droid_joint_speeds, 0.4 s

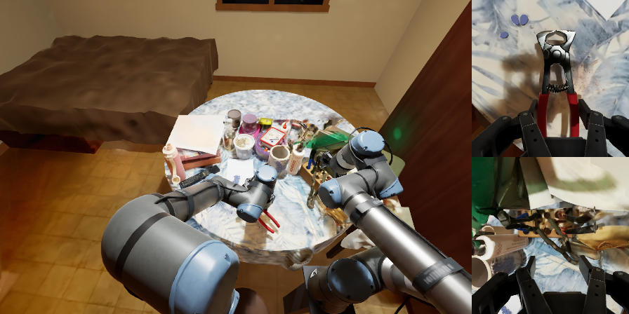R joints -71 -63 -133 -57 83 78, 391 -304 213, 32 -2 -95, -82 -50 -27, 65. L joints -117 -91 -134 -46 90 -69, 282 -24 49, 0 0 -100, 66 -75 0, 59. Camera -125 64 937, 64 3 -77, 3 -100 -2

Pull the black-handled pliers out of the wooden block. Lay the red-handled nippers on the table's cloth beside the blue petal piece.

[0.36, 0.03, -0.08, -0.17, -0.32, 0.02, 0.26, 0.14, 0.10, -0.11, 0.00, 0.00, -0.02, 0.78]
